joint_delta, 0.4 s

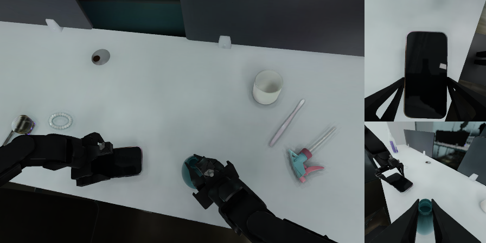R joints 59 147 -43 -113 -114 -14 -15, 490 -53 181, 62 70 -36, 75 -66 3, 24. L joints 105 -42 -125 81 85 -40 -36, 494 206 61, 11 -39 -91, -97 -24 -1, 86. Camera 326 -126 830, 37 16 -92, 13 -98 -12

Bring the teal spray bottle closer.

R533498512433513449455476 L463434561705593916432460
